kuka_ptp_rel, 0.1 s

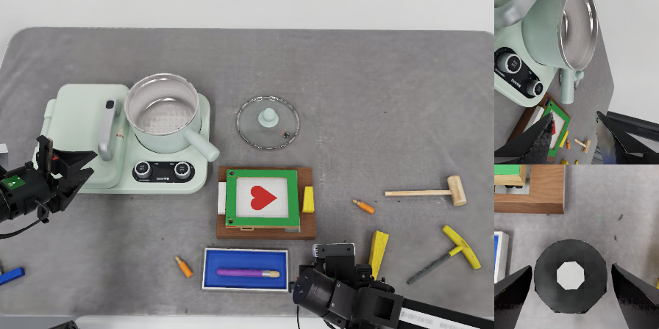R joints 66 61 30 -42 29 60, 165 -166 55, 54 1 -84, 2 -100 0, 65. L joints 20 60 56 -42 51 -51, 298 267 242, 67 -55 -50, 39 -31 87, 32. Camera 8 12 849, 44 -2 -90, 1 -100 3

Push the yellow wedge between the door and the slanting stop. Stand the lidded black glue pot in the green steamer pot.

R: PTP_REL {A1 -2.16, A2 -0.81, A3 2.42, A4 -3.01, A5 -0.21, A6 -0.50}
R: GRIP(65.6)
